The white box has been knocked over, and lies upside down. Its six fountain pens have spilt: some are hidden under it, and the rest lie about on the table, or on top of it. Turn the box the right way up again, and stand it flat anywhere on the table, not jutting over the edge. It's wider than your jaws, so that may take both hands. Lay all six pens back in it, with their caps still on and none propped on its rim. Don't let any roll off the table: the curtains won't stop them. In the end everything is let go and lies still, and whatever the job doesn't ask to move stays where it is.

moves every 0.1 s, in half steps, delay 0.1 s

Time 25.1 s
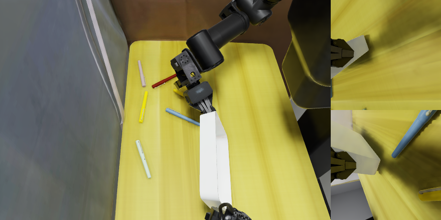C557 R537692366549557434585488552000e577651456 L533691295502589545406486532000e612617251

R448514496513502526500 L451518514504502504500e465546517
R460512495517506531500 L459518515504500506500
R474508495517508533500 L471516515504502504500
R484506495515508533500e489486526 L477516515504502504500
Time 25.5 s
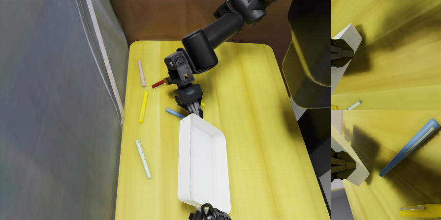C557 R527696367531574441588500547000e573650457 L525695296501589546407484532000e605622253

R488508494515508531500e487486526 L479516515504502504500
R490508494515508533500 L483516517506502504500e495528518
R492508490513510532500 L485516516504500506500e497528520
R498510490511512530500 L487516516504500504500
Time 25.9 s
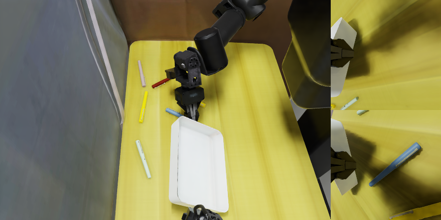C557 R522699368506586449591516539000e573649459 L521699296498589546407481532000e602626255

R500512488509512530500 L487518516506502504500
R504514488507512530500 L488522514504502504500
R504516486507512530500 L490524512504502504500
R510510486503506516500 L494514514
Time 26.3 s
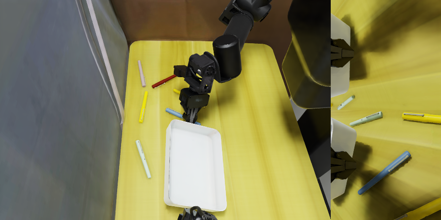C557 R519702368479588458588536531000e578650458 L518703297496588547408479532000e600629257

R515510484500504508500 L498512512
R504510486500506512500 L499514516
R511514484500504510500 L501516516
R509512484500502508500 L501514518
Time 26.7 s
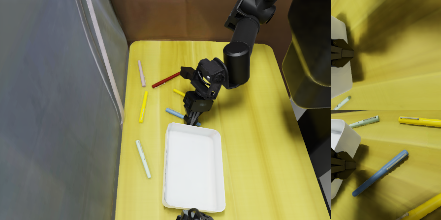C557 R519705368470587461587542527000e581652457 L517706296496588547408479532000e599631259

R509506484498500506500 L501508518504502502500e506516514
R508504486498500504500 L501508518e506516514
R510506486 L503510518506502502500
R510506486498498502500 L503510516
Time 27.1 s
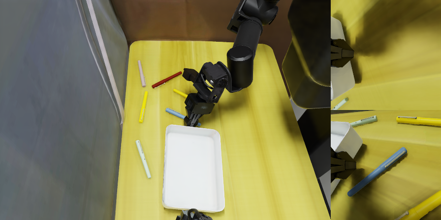C557 R519708368466586462586545526000e583652456 L517708296495588547408478532000e599633260

R508502486 L501506516
R509498484 L501502516
R507496484 L501498516
R507494484 L501498516
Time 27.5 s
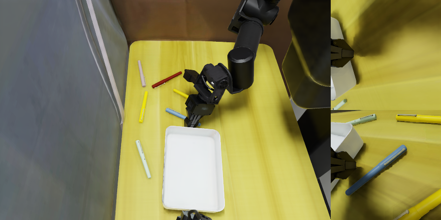C557 R519709368466586463585545526000e583652456 L517709297495588547408478532000e599633260

R507494484 L501498516
R507494484 L501498516
R507494484 L501498516
R507494484 L501498516
R507494484 L501498516
R507494484 L501498516
R507494484 L501498516
R507494484 L501498516
R508494492 L502498510
R508494498 L502498502
R508486506 L500488494
R503478516 L498480486
R501460518 L499462484
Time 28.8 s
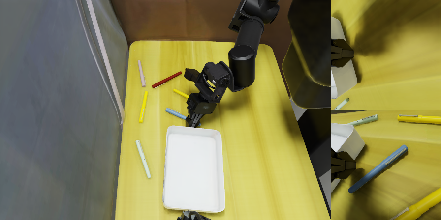C557 R521706369466586461585546526000e584651458 L517707295495587549408477532000e599631259

R502446514 L500448488
R496446512498504500500 L500448500496504502500
R496454514498506498500 L502456512494508502500
R488460546498528490500 L502464552486528506500
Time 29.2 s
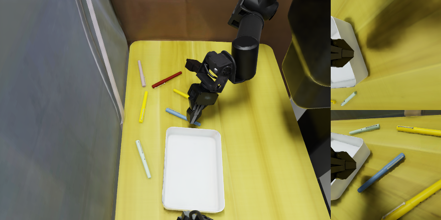C557 R521696372467586461586544524000e584651460 L517697295496588547409477535000e599629257

R479462575499548484500e524506491 L501468586478546507500
R481472585493554480514e530508491 L498474608476554511500
R483484587489556478506 L494482610475554515500e433516516
R481492593489558480513 L496488614479556517514e429518522
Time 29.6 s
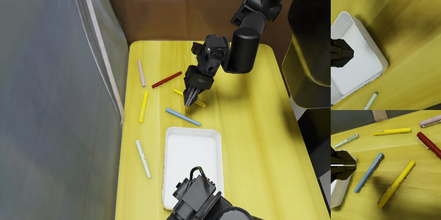C557 R517691389467590471594531488007e588651459 L518693314504595530429482568000e590631260

R479494593487558484510 L498490610477556519507
R483498593483556483526 L498492614479556521513
R481500595482556485520 L498492616483556523509e430526550
R479504599480558487517e545512470 L496494614485554526520e426514545
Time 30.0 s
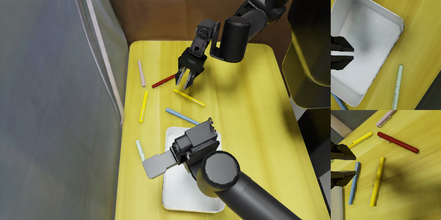C557 R513691408467591474584516448031e593652457 L518692336498599513465487593013e577637268

R479508599478558489508e547514458 L498496612485556526516
R487522592480554491500 L500500614489556528519
R485528584484548495500 L498502612491554530512
R494532550490528496500 L500506614495552528508e440504560
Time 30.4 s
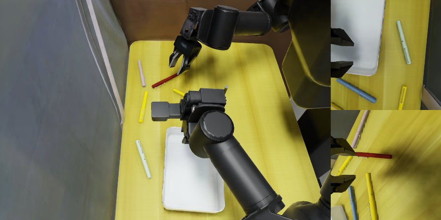C557 R509694426462589474559502419039e600654450 L517692358481598507506494600036e564640279

R499532526496512498500 L500508616497552528500e440498558
R502520508 L499516600497548528500
R504508504 L501524594501544526500
L502530556502526514500
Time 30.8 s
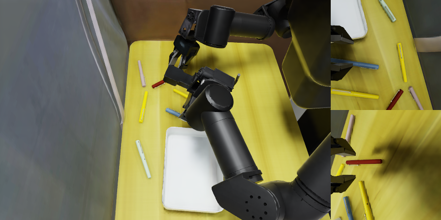C557 R509698429462589474555500416039e603655446 L516695380465592516541500591039e555641290

L503530526502510504500
L500518508
L504506504
L502502502
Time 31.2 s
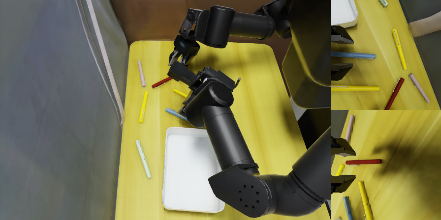C557 R509698429462589474555500416039e603655446 L516699383464591518544500590039e554642293

L502502504
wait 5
L502516500500502500500
L504530500500504500500
L502548502498504500500
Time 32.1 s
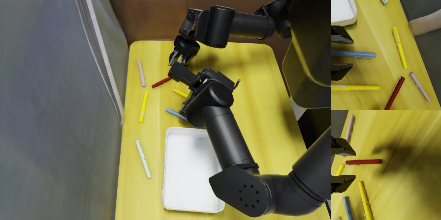C557 R509698429462589474555500416039e603655446 L517702384464591519546500589039e555642294

L496560504
L496548502
L498530500
L498512500500500500461
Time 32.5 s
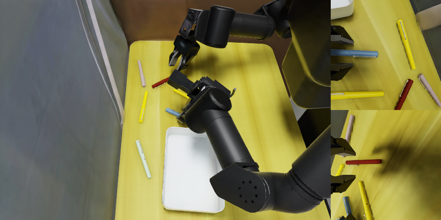C557 R509698429462589474555500416039e603655446 L516711384464591519547500588039e556643295

L500504500500502500461
L500500500500500500474
L498502498500500500486
L498482498500500500486
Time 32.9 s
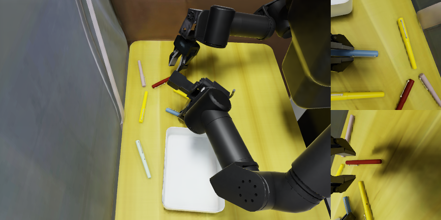C557 R509698429462589474555500416039e603655446 L516711385464591519547500588015e555643295

L498464496500500500486
L495420484500496502490
L495390470500492502490
L496398436502486502490e520486443
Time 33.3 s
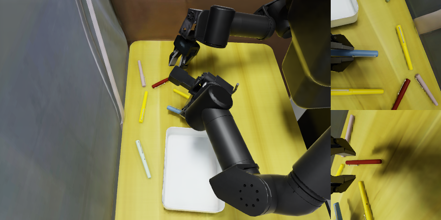C557 R509698429462589474555500416039e603655446 L517698381464592517544500590014e557641290

L499420402502478502490e539482419
L508450380500472500490
L510466376500472502490
L512484370500472502490
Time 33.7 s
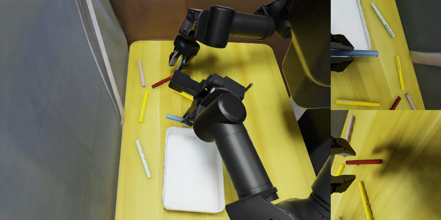C557 R509698429462589474555500416039e603655446 L518686358461591510527501596014e565635274

L515496368502470500490
L512518380500472500490
L510534394498476500490
L508540438500488498490
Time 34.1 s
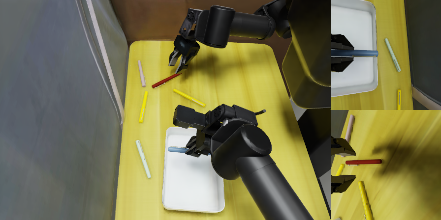C557 R509698429462589474555500416039e603655446 L520689334459591503508500600014e577627259

L505538476
L502522494
L502508498
hold
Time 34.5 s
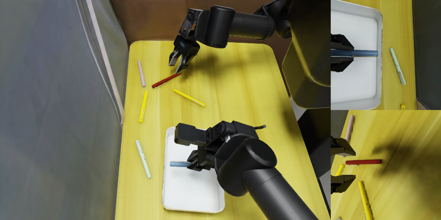C557 R509698429462589474555500416039e603655445 L520694330460591503507500600014e580624256

hold
hold
R494516504 L499500484500498502490
R486530508 L497500464
R486550504 L499514426
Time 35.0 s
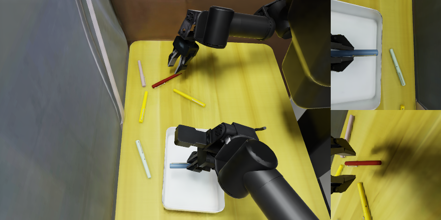C557 R508701430462589475555500417039e603655444 L520694327459591503506500600013e582621254

R482560499502500500500 L495528400498498500490
R488548496e492500502 L497556412496496500490
R494528496e491498516 L498574444
R496510502500500500461 L507564474
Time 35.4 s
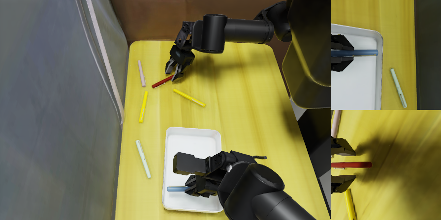C557 R505711429461589476555501416039e602656442 L519704312458591502505500600013e585615249

R498504498500498498461 L506544490
R498500500500500500475 L502520500500498498514
R500500500500500500489 L504506500500498498512
R500482498500500500489e491494530 L502476500500500500509
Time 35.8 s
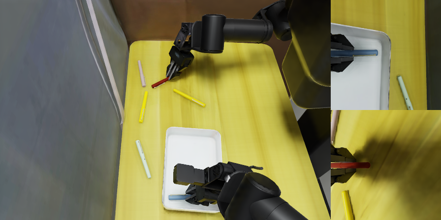C557 R505711429461589475555501416012e601655445 L519710311459591502504500600022e586616250

R502464496500498500489e487494540 L502454500
R497436466502486502490 L520420505500488510500
R500422428500478500490 L542398511499476516500
R500434394500468502490 L579428523499468520500e548490492
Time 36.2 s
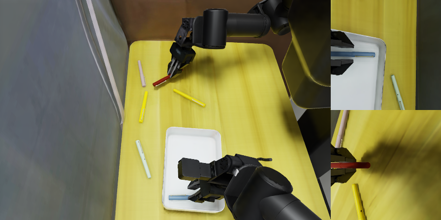C557 R506701423465590473560499420012e596654450 L523695311453588497494500600023e590613248

R502454378500462504490 L593460525497460526500e560536512
R506470370500460502490e445504478 L589492527502470512500
R506476370500460500490e441506464 L563504522502482504500
R509486362498460500490 L526502507500490502500
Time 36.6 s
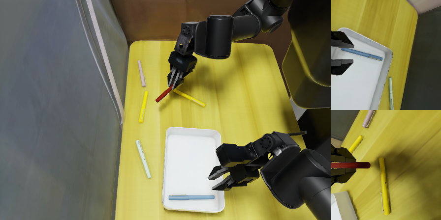C557 R508694397473589464580500439012e584654449 L537689315442580483472500596023e597616249

R507486368500460502490 L514504504
R509488368500460500490
R507490368500460502490
R507494368500460502490
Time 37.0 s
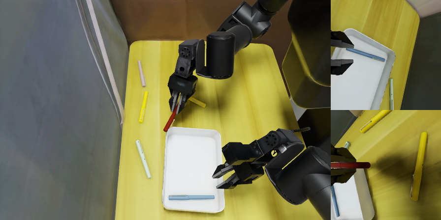C557 R509692370483589458593500464012e572654439 L538689315443581483471500596023e599617250

R508496370500460500490
R506500378500462500490
R506502388500466500490
R505508426502478500490
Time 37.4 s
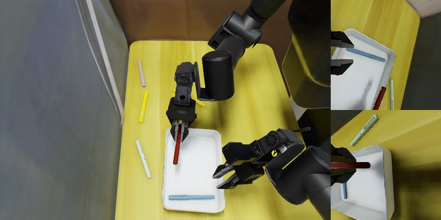C557 R511692345496589454600499490012e563652427 L538689315444581483471500596023e599617250

R501512458502488502490e473486485
R501510482500494502490e480490501
R496500500 Le510504502
R498502504 Le510504502
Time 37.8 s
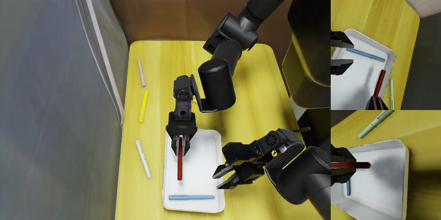C557 R511694340498589455600500496012e560650423 L538689315444581483471500596023e599617250

hold
hold
hold
hold
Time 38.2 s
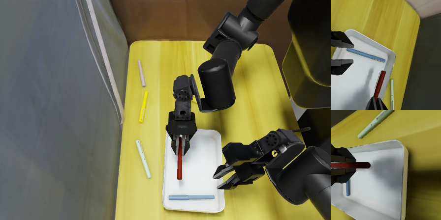C557 R511694340498589455600500496012e560650423 L538689315444581483471500596023e600618250

hold
hold
hold
R500516492
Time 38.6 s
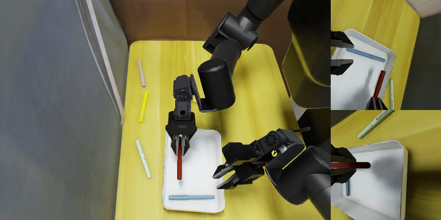C557 R511694340498589455600500496012e560650423 L538689315444581483471500596023e600618250

R499536484
R505560484
R504574490
R504560498e504502498
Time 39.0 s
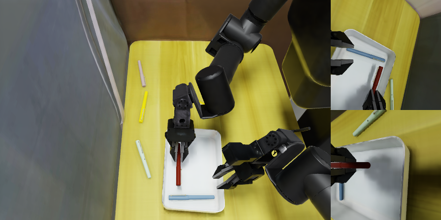C557 R511705337497589454600502497012e562651421 L538689315444581483471500596023e600618250

R502538502
R498516502502502500514
R502508502502502498512
R502482502502500498509e476490513
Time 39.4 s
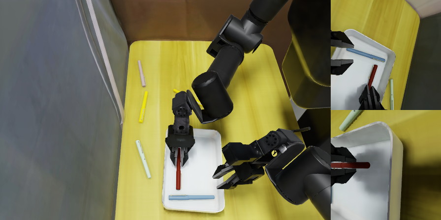C557 R511709337497589455600501496021e561650422 L538689315444581483471500596023e600618250

R504460508502498498500e463486519
R500446548516478505500
R515448583530462503500
R510462604538456509500 L487496516500512500500
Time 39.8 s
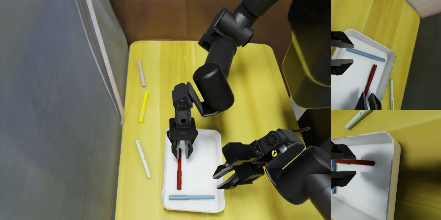C557 R514701346505594465600498510022e552645429 L538689315444581483471500596023e600618250

R512474606540452511500 L477492529500522500500
R514486613540452513507 L450488554500540502500e482516507
R512488610537450517507 L433492578500556502500e467528515
R518492613535450519512e446420562 L421490581500558504500
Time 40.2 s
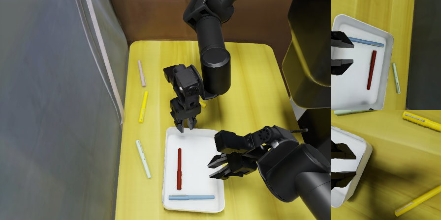C557 R518697369503600494590500544028e538632443 L532689328443582501501500600023e595621252

R518494613535452521509e450416554 L417492581500558504500
R514494615533452527508 L417492583500560504500
R518498613531450527500 L417492583498560504500
R522506607529454525500 L417494583498560504507
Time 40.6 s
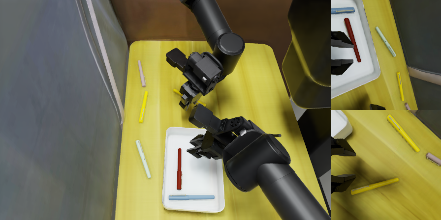C557 R521696391482597515568501573039e531618454 L518689346449582527546499589023e581627259

R519508599525460525500e476442513 L417496585500560504507
R516514571515474517500e478458497 L419498583500560504510
R507514538510484510500 L421498583498560502507
R504508514504492504500 L423500583498560502507e396484566
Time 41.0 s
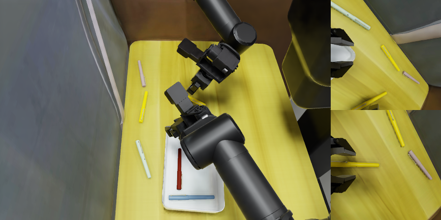C557 R524698406465592521552500586039e528610456 L503690365467581548582499558034e560629270

R502504504 L423502583498560504505e399472571
Re490490486 L427510582498560502500
Re489488482 L425514581498560502500
R498496496 L429524572496556504500
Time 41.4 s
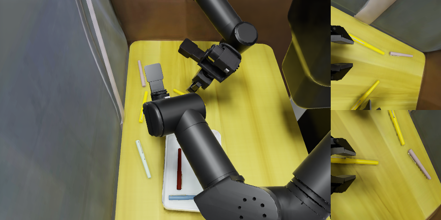C557 R524699406465591521551500586039e527609455 L489691384492580560599499515038e541625287

L436532564496550504500
L457538535496528502500
L476540509496510502500
Re492492486 L490526496
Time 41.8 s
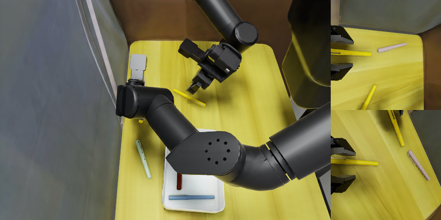C557 R524699406465591521551500586039e526608454 L480697393505581559600501490038e532621302

Re492492488 L498510498
hold
hold
hold
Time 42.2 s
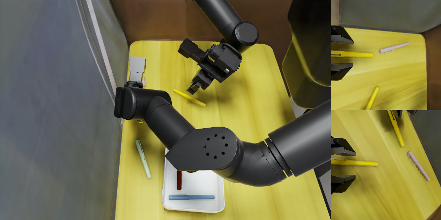C557 R524698406465591520551500586039e525608453 L480698393506581558599500490038e532622304

hold
hold
hold
hold
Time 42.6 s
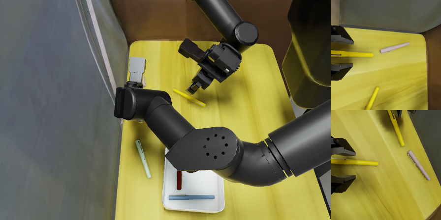C557 R524699406465591521551500586039e525608453 L480698393506581558599500490038e532622304

hold
L500514504
L502530508500502500500
L508550512
L507562516500502498500
